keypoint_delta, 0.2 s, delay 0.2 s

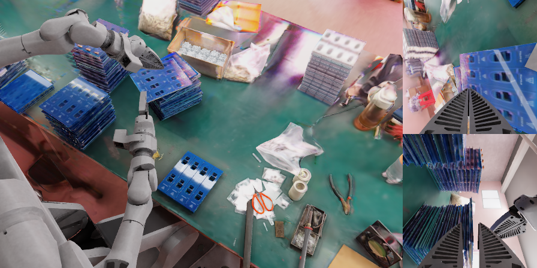R -207 899 806, -7 1 100, 0 -100 1, 31. L -149 836 908, 59 74 33, -68 67 -29, 0. Camera 1089, 0 81 58, 100 0 0

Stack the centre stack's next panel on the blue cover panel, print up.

R504497512498480500498520500 L500500500500500501500500501
